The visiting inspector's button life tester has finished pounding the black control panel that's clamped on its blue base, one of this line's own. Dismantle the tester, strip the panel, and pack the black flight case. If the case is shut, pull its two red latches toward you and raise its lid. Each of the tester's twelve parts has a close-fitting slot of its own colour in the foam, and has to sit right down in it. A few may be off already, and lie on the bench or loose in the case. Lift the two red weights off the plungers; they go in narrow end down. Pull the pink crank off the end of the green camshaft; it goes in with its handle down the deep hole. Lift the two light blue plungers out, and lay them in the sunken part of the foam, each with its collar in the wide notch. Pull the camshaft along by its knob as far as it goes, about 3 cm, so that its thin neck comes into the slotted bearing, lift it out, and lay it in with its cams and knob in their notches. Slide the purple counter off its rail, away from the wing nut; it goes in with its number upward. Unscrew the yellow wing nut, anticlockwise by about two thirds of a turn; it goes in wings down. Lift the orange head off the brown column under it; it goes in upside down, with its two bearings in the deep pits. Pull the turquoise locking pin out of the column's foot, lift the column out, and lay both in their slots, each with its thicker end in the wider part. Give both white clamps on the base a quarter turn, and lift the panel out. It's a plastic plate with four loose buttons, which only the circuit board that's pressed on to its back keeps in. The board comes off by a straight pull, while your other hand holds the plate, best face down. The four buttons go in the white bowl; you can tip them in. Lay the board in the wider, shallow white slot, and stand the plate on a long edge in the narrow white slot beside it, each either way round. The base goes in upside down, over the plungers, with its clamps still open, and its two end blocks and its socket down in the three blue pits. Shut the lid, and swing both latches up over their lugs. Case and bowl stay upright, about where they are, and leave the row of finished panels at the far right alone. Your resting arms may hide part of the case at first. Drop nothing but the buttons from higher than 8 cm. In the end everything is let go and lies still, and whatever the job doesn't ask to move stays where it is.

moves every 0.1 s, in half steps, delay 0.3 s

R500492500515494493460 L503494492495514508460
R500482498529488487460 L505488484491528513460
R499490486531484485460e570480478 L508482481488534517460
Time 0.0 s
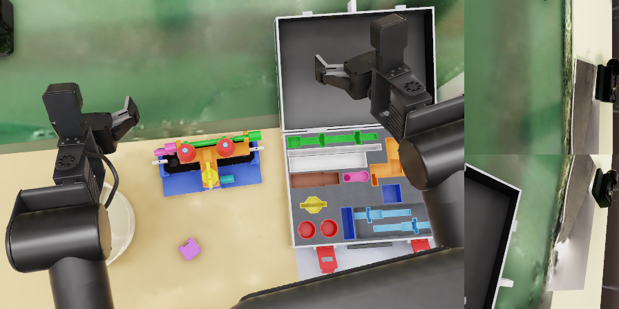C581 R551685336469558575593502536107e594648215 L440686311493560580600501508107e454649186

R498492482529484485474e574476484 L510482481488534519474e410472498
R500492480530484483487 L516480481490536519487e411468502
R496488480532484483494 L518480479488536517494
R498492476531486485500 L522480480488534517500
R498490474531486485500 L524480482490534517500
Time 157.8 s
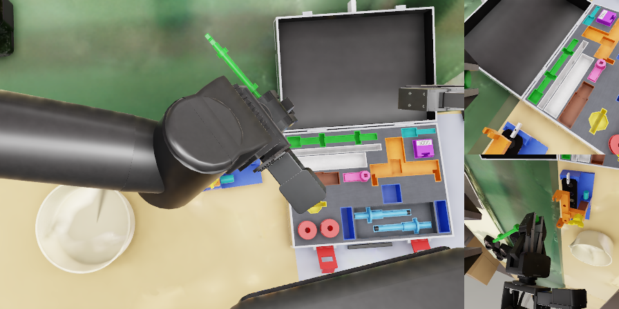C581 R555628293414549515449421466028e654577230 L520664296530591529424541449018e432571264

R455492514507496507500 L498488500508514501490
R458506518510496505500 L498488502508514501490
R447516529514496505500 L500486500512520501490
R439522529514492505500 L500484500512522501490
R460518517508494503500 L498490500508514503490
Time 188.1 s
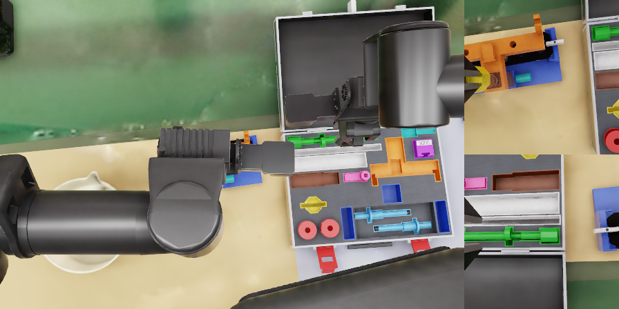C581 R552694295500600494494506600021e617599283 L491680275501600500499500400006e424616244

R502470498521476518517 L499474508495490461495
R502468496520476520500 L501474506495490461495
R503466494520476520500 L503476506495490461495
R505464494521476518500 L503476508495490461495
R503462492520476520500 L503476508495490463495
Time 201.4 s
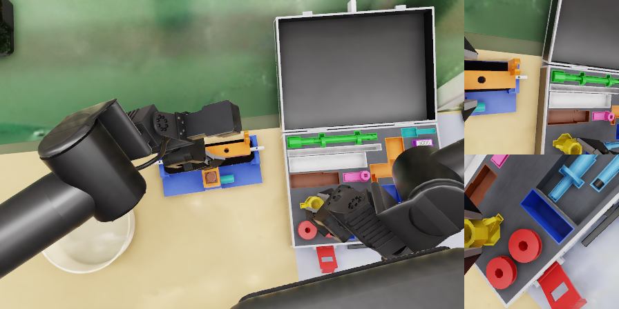C581 R541702261480597515434499425029e619603280 L494687287548587506514499401041e413619226

R496504502
R496502502
R498502502
R498502502
R498502502
R498502502
R498502502
R498502502
R498502502
R498502502
R498490500
R500476500
R500480500
R499492506
R500498504
R500498504
R500498504
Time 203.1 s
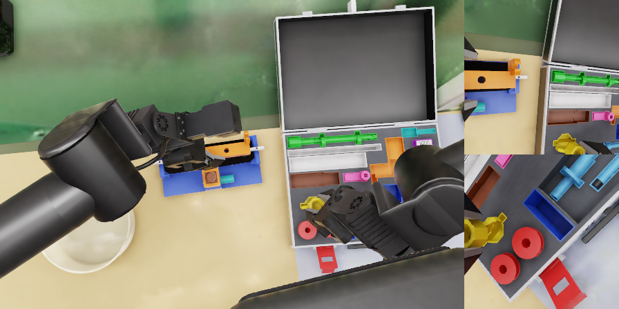C581 R541699261480597515434498425029e619602281 L494687287548587506514499401041e413619226

R500498504
R500498504
hold
hold
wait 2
R502502500
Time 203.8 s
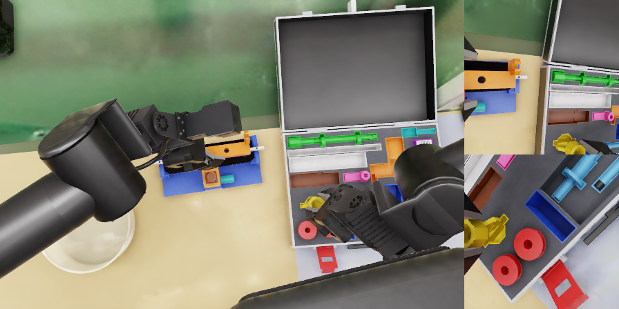C581 R541699261480597515434498425029e619602281 L494687287548587506514499401041e413619226

R504506498500500498490
R504508498
R504510496502500496490
R502508496
R501504494
R500502496
R500502496
hold
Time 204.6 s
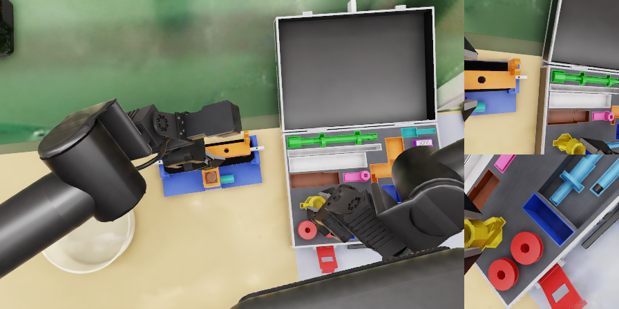C581 R542700262482597517434501425029e618603281 L494687287548587506514499401041e413619226

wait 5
R500502500498498502490
hold
R502502504
R498504504
R498506504
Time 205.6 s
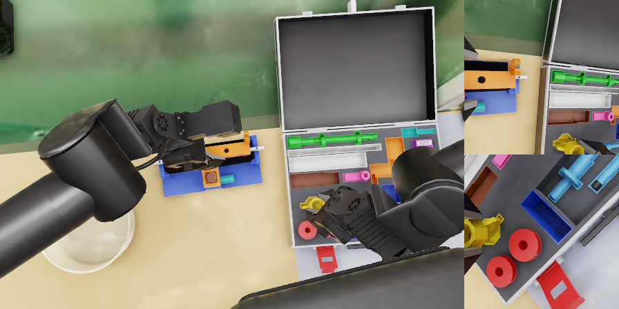C581 R542701261481597516435499424029e618603281 L494687287548587506514499401041e413619226

R496506502
R494506501
R494506501
R496504500
hold
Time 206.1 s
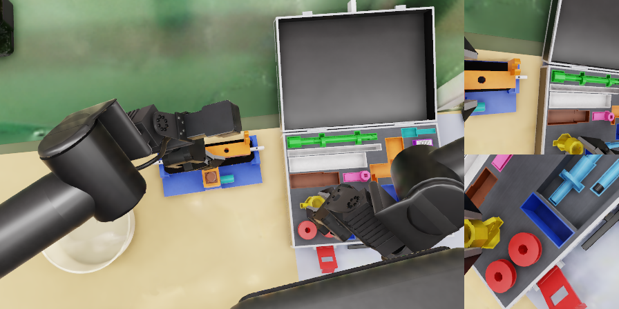C581 R542702262482597516435500424029e618603281 L494687287548587506514499401041e413619226

hold
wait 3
R500508498
R500516498
R502520496
R507522493
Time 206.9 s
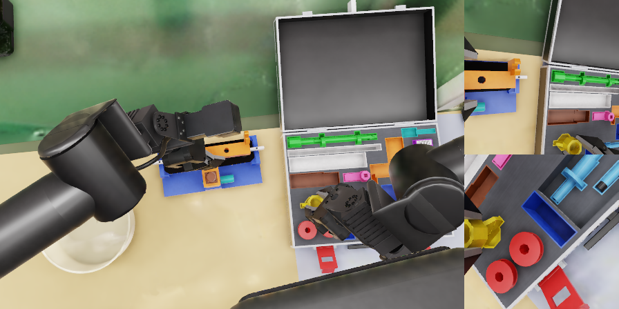C581 R541703262481597516435500424029e617604281 L494687287548587506514499401041e413619226

R509526491
R509530489
R509516493
R507506495
R507504495498500498514
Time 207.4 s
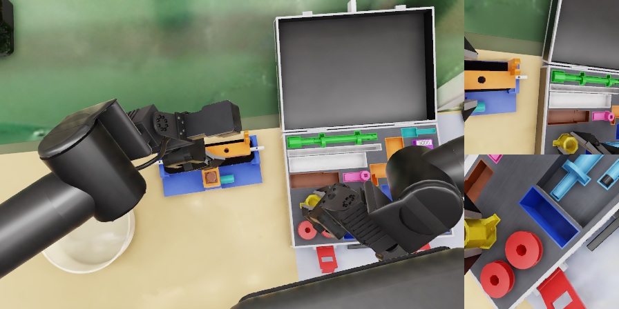C581 R541707262480597516435499424029e616605281 L494687287548587506514499401041e413619226

R507504495498500498512
R505504494498500498510
R500500498
hold
hold
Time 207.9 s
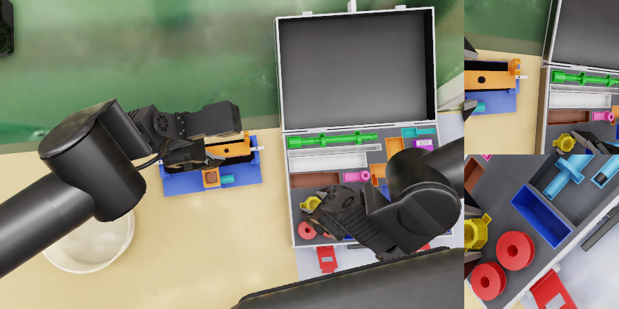C581 R541708262481597516435499424039e616606281 L494687287548587506514499401041e413619226

hold
R500480500
R500460500
R497430506
R497408508
R495438510
R495478510
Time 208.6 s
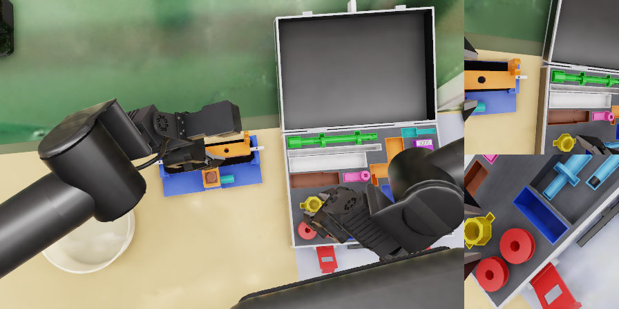C581 R542701260482597514435499424039e617603281 L494687287548587506514499401041e413619226

R499498506
R500498504
hold
hold
hold
